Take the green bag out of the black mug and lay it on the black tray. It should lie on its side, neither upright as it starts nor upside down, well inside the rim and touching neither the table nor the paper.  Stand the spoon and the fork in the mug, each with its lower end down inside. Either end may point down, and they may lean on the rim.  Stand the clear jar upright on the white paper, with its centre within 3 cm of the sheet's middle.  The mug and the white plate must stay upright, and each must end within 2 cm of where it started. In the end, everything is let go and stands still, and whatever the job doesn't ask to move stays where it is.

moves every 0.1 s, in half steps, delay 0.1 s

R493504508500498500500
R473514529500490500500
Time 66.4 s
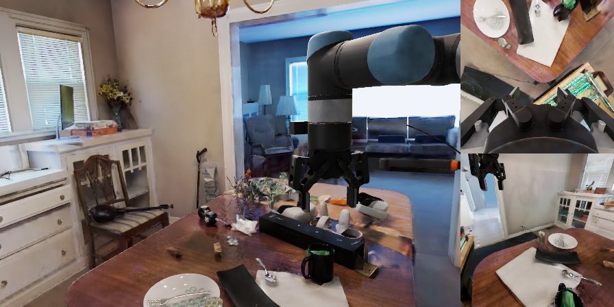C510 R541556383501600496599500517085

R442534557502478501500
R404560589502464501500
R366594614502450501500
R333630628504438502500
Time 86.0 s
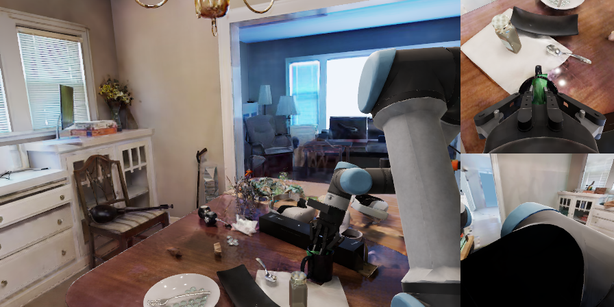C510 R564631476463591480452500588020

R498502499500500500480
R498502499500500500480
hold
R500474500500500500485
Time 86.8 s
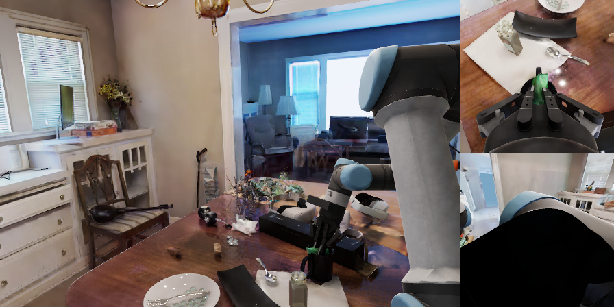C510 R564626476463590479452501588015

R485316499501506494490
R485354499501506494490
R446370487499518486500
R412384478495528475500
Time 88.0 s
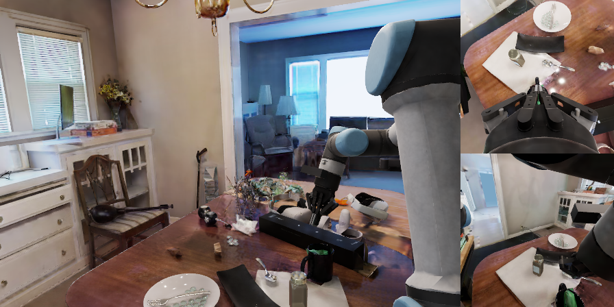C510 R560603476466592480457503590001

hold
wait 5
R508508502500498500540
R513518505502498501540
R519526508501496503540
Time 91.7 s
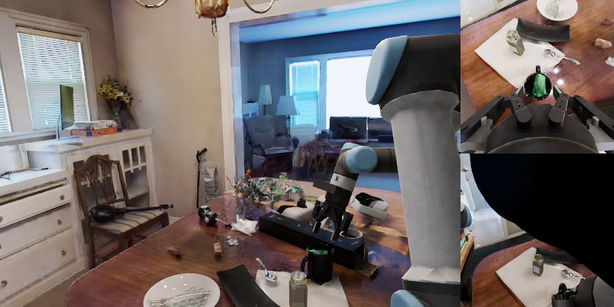C510 R569616479462591480452499588066

R503508499
R502508501
R502506501
R500506500
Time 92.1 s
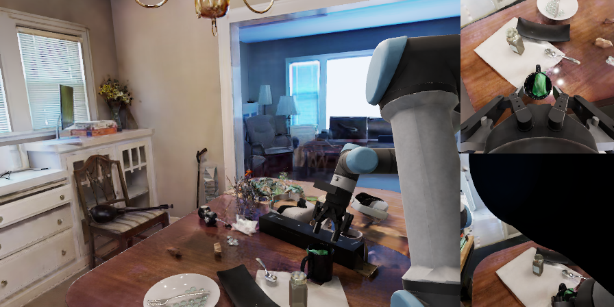C510 R569617479462591480452499588066

R500504500
hold
hold
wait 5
R500500500500498500460
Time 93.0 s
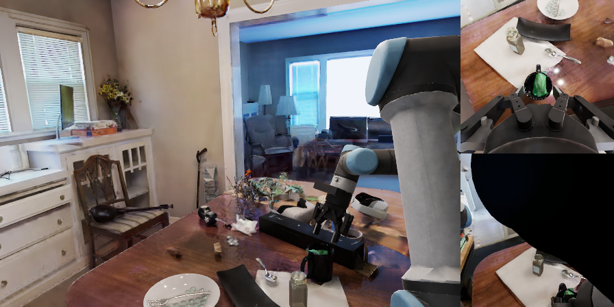C510 R569618479462590480452499588066

R499502502500498500460
R497504501500498500460
R497506501
R496506500500500500467
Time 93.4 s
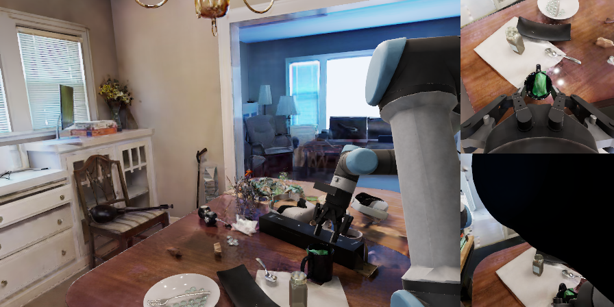C510 R569618479462590480451499587051

R496508500500500500481
R496508500
R496506498
R495508497
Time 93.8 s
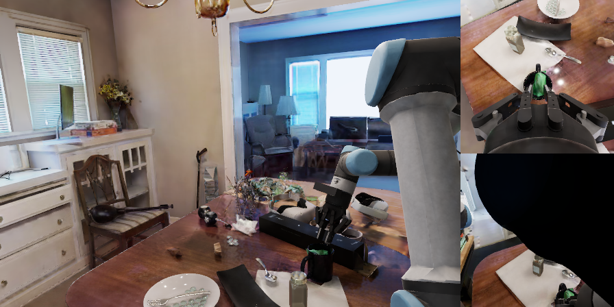C510 R569619480462590480451499587025

R495508497
R493508496
R493510496
R493510496
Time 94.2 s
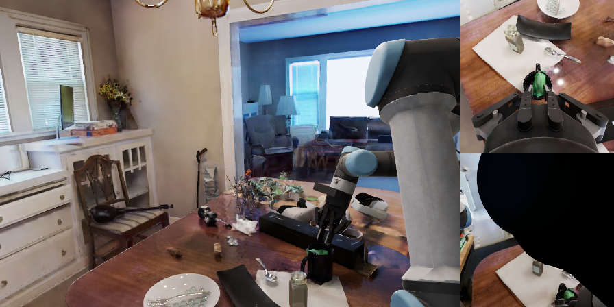C510 R569619480463591480451499587025

R493510496
R493510496
R493508496
R493508496
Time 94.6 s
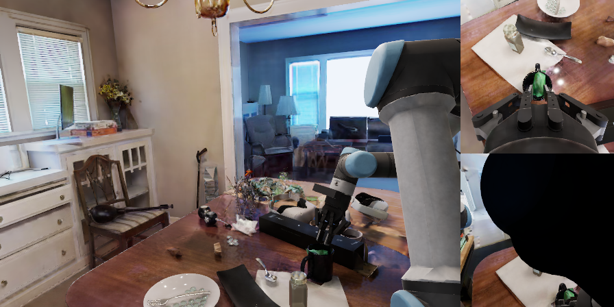C510 R569620480463591480451499587025

R492510493
R492510493
R492510493
R491510495
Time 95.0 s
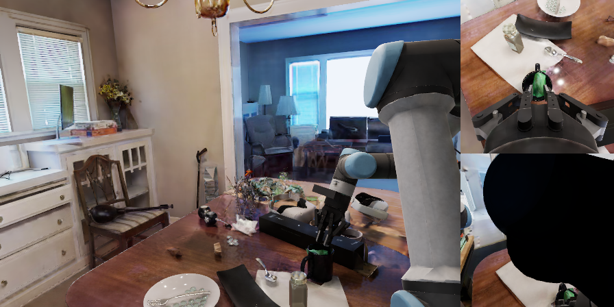C510 R569621480463591480451499587025

R491510495
R491510495
R493510496
R494510494
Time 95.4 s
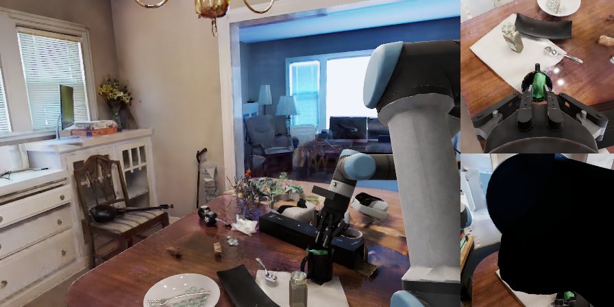C510 R568622480463591480451499587025

R494510494
R494510494
R492510493
R492510493
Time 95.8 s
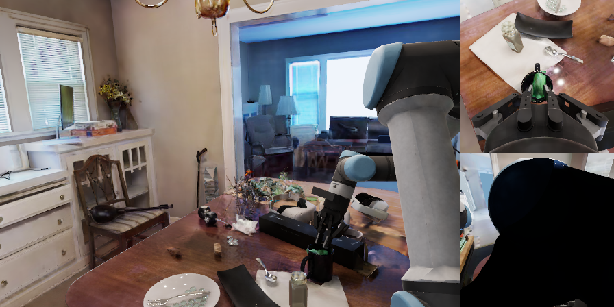C510 R568623480463591480451499587025

R492510493
R492510493
R493508496
R493508496
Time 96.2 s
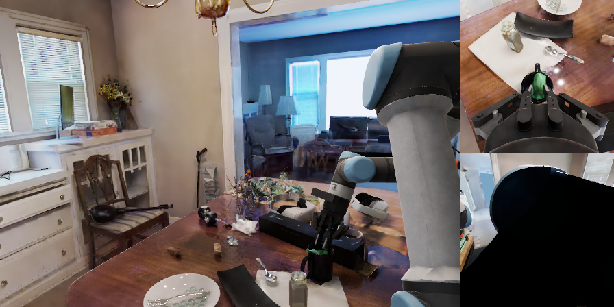C510 R568623479463591480451499587025

R491508495
R492508493
R492510493
R492510493
